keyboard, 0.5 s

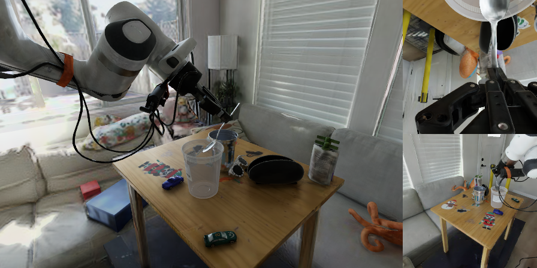R 57 189 561, 71 71 -2, 2 1 100, 7. Camera 413, -1 39 92, 100 2 0

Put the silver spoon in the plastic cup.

> a24 f67 x6
